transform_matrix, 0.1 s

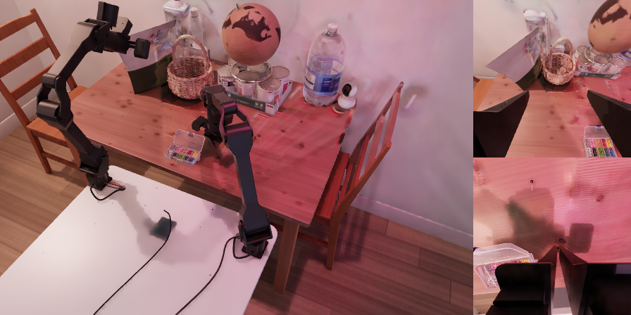R 314 -4 57, 2 2 -100, -15 -99 -2, 3. L 356 326 355, 78 4 -63, 7 -100 2, 86. Camera -538 -499 1019, 62 30 -72, 43 -90 0
right matrix: 0.989 -0.148 0.019 0.314 -0.148 -0.989 0.020 -0.004 0.016 -0.023 -1.000 0.057; gripper: 0.003
left matrix: 0.624 0.071 0.778 0.356 0.059 -0.997 0.044 0.326 0.779 0.019 -0.627 0.355; gripper: 0.086

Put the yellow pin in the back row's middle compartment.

right matrix: 0.997 -0.072 0.023 0.285 -0.072 -0.997 0.038 0.055 0.021 -0.039 -0.999 0.058; gripper: 0.000
left matrix: 0.625 0.069 0.778 0.356 0.058 -0.997 0.042 0.326 0.779 0.019 -0.627 0.355
